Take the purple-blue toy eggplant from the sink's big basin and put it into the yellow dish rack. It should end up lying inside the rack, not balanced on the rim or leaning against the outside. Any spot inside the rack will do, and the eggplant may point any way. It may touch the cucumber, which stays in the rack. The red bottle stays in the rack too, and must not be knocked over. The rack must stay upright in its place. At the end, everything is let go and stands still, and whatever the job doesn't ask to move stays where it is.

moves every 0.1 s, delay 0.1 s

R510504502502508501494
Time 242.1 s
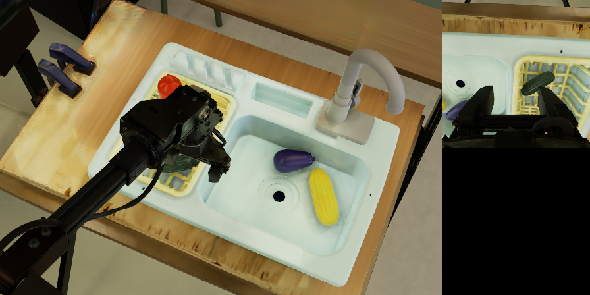C563 R491679331500600505408498538051

R520505505505517503495
R534511507508525503500
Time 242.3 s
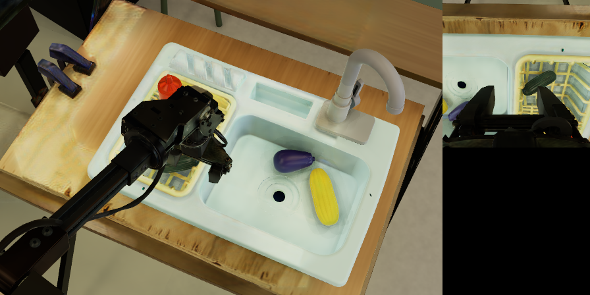C563 R494680332499600507412496547047

R544515508509529503500
R545517507509530503500
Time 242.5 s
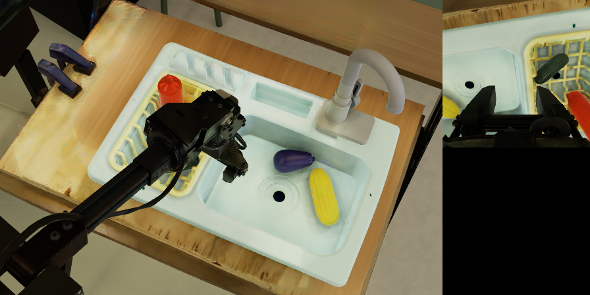C563 R502682334500599514423491563047

R543516508509530502500
R537516507508525501500
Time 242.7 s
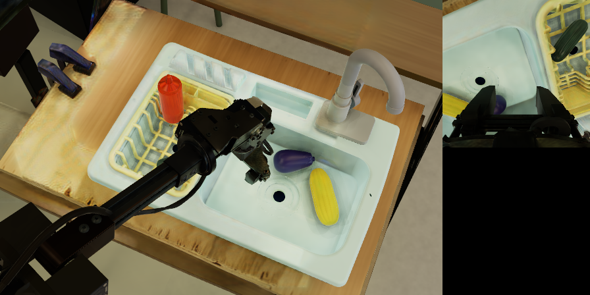C563 R511685336502598520438486578047

R532515506507521501500
R524514505504512501500
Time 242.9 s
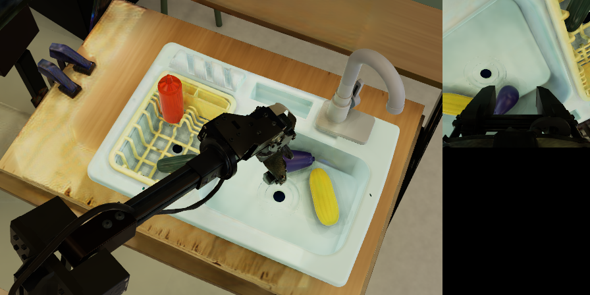C563 R517689338505597524451482585047

R519513505502503500500
R512512504
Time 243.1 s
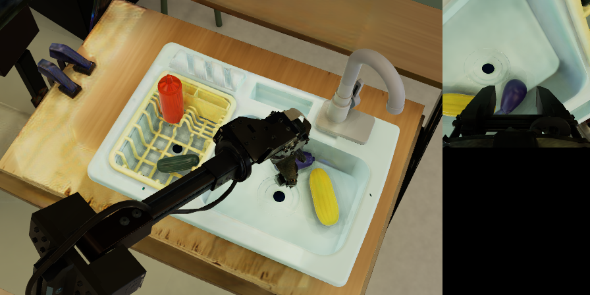C563 R521691339506597524454481587047

R507510504
R504505502
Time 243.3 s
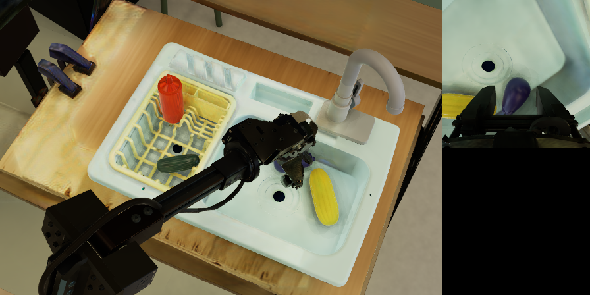C563 R522694339506597524454481587047

R502500502
R501498502
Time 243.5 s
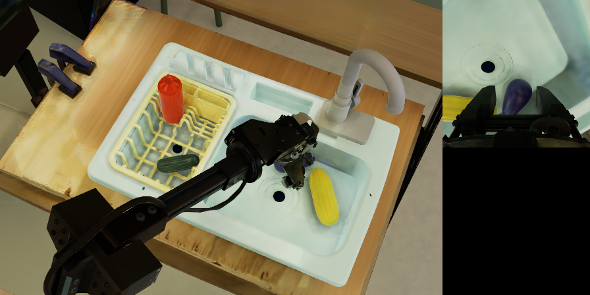C563 R522694339506597524454481587047

R501497502
R501497502
R501498502
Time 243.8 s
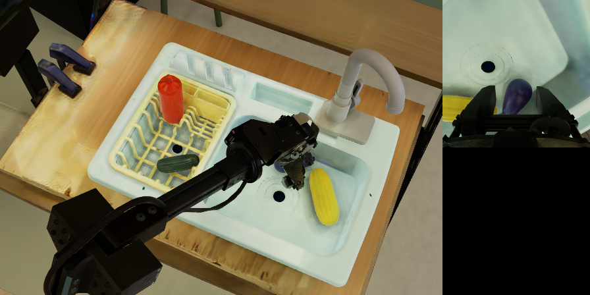C563 R522694340506597525454481587047

R502499501
R501498500
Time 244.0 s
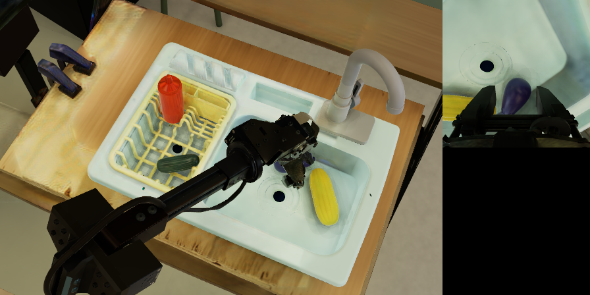C563 R522694340506597525454480586047

hold
hold
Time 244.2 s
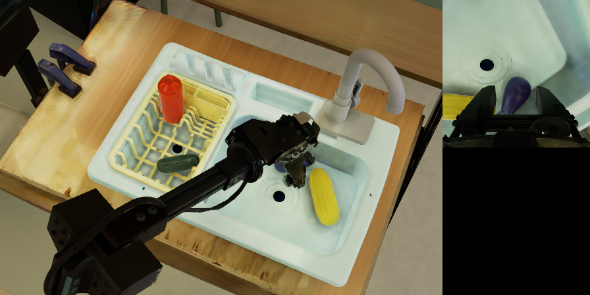C563 R522694340506597525454480586047

hold
R501505502
R502511504500499500500
R502515504
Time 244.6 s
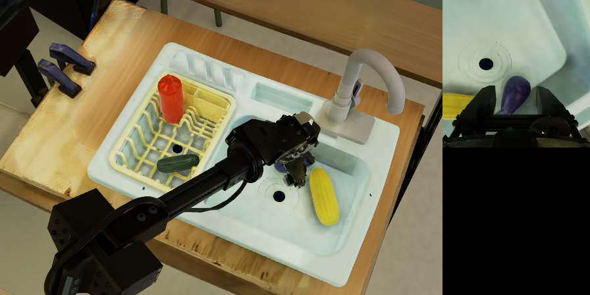C563 R523695340507596526453480586047

R500516504
R499513504
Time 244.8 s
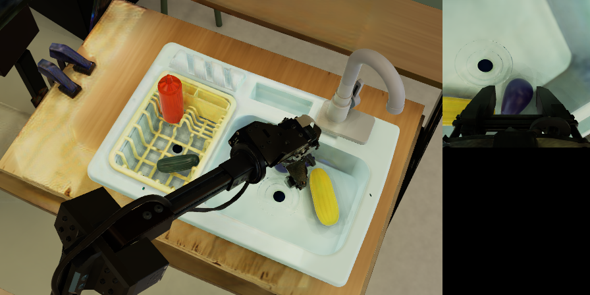C563 R524698341507596526454480586047

R499510503
R499507502499500501460
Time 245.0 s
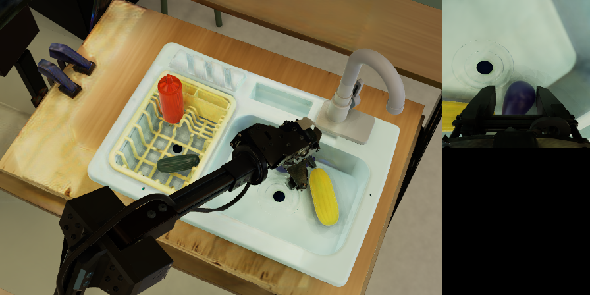C563 R524700341507596526454480587047

R499503501499500501460
R499502501500499500465
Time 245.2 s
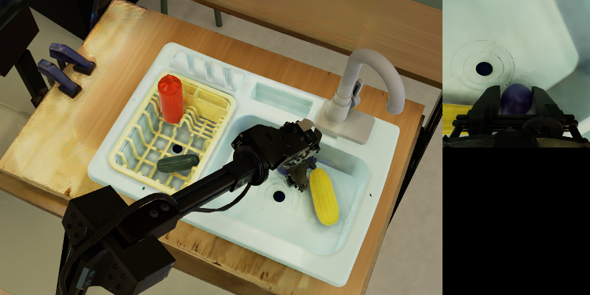C563 R524700341507596526454480587034

R498502500500499501466
R498502500499500501467
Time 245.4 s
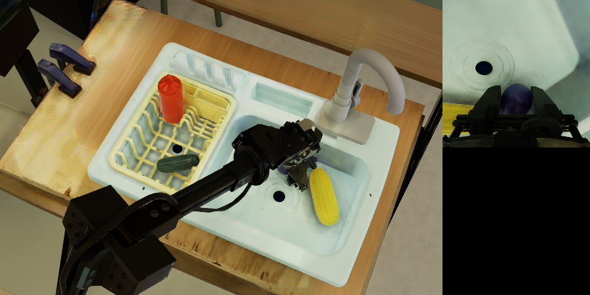C563 R524700341506596526454480586034

R498502500499500500467
R498502500
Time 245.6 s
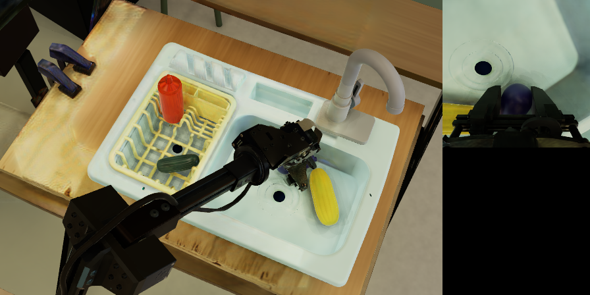C563 R524700341506596526454480586034

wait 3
R499491497
R498482495
R493472496
R488465496
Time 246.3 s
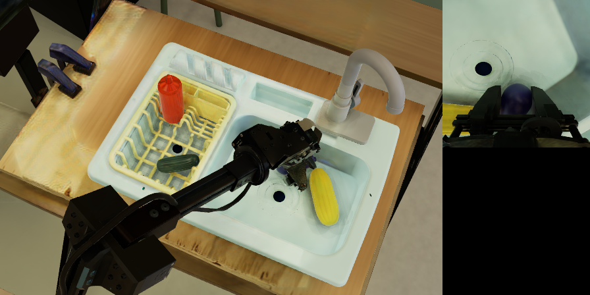C563 R523698341505597526454479586034

R481462499
R474465501
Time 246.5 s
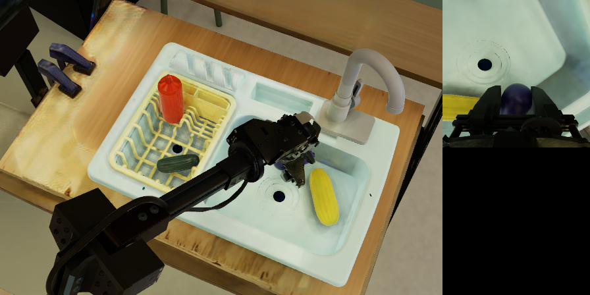C563 R522691340506596526456479587034

R481478502
R491489502
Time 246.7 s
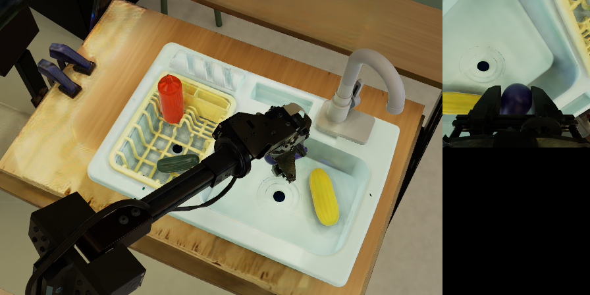C563 R517686341507596527455479587034

R497496499
R498498497
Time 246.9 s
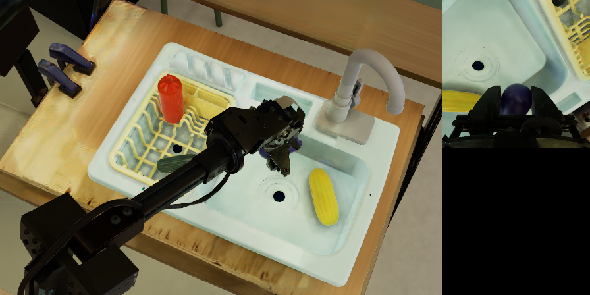C563 R517686341507596527454479586034

R498498497
R498497498
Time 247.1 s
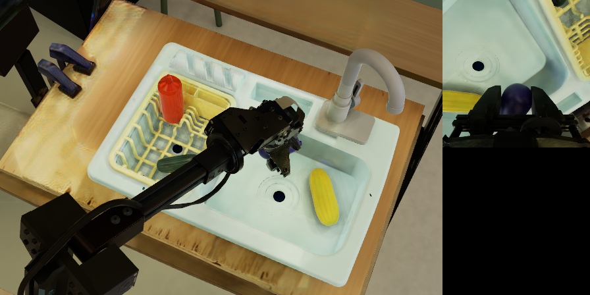C563 R517686341506596527454479586034

R499497499
R500497499
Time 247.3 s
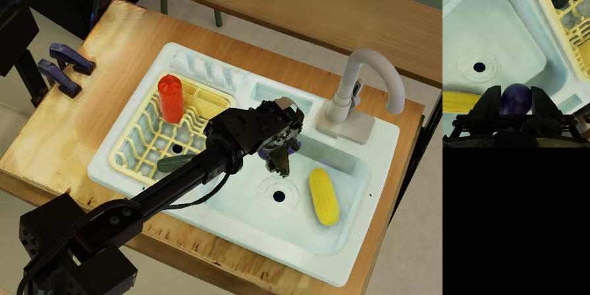C563 R517686340506596526454480587034

hold
hold
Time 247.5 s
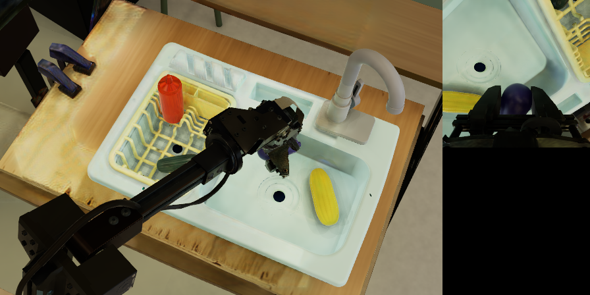C563 R517686340506596526454480586034

hold
hold
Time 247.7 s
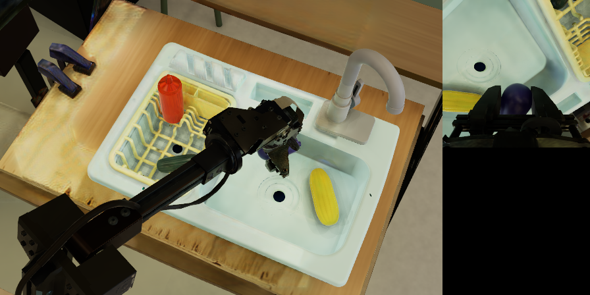C563 R517686340506596526454480587034

R491494502500498500490
R482488504499497499490
R468484508500495499490
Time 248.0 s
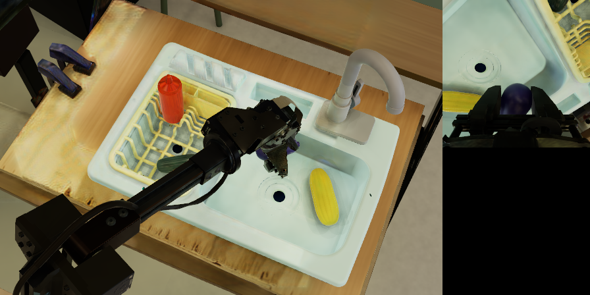C563 R514684340507597525454481587034

R456485512500493498490
R450492512499492498490
